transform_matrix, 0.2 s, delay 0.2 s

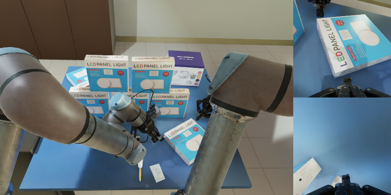R 575 -351 33, -21 48 -85, -54 -78 -31, 0. L 447 -148 36, 0 -60 -80, -97 -20 14, 0. Camera -116 -31 837, 72 -5 -69, -3 -100 4
right matrix: 0.816 -0.540 -0.206 0.575 -0.395 -0.782 0.483 -0.351 -0.422 -0.312 -0.851 0.033; gripper: 0.000
left matrix: 0.243 -0.970 0.005 0.447 -0.779 -0.198 -0.596 -0.148 0.579 0.141 -0.803 0.036; gripper: 0.000

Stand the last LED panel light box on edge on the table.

right matrix: 0.815 -0.542 -0.206 0.571 -0.396 -0.781 0.483 -0.346 -0.423 -0.312 -0.851 0.026
left matrix: 0.236 -0.972 -0.001 0.450 -0.781 -0.189 -0.596 -0.153 0.579 0.141 -0.803 0.028
